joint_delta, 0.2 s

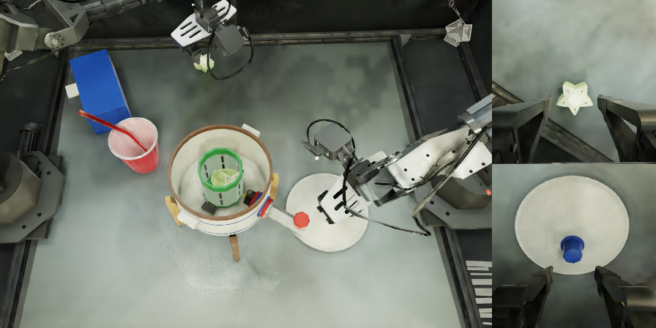R joints 24 -10 43 -25 55 90, -50 -186 88, 26 22 -94, -62 78 2, 46. L joints 37 38 -27 1 79 89, 333 63 65, 0 0 -100, -66 75 0, 49. Camera -317 -14 778, 44 -1 -90, -3 -100 0

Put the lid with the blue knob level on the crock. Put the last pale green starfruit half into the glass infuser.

R499516514490474514500 L500505514498481501501
